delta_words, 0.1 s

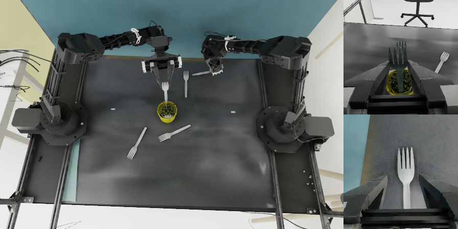R 202 921 606, 28 96 9, 24 2 -97, 44. L -29 754 420, 15 26 -95, -99 1 -15, 24. Camera 951, 0 93 36, 100 0 0

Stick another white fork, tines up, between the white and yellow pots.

R right 6 down 14 near 3 tipright 1 open 1 L right 1 down 5 tipaway 0 close 24
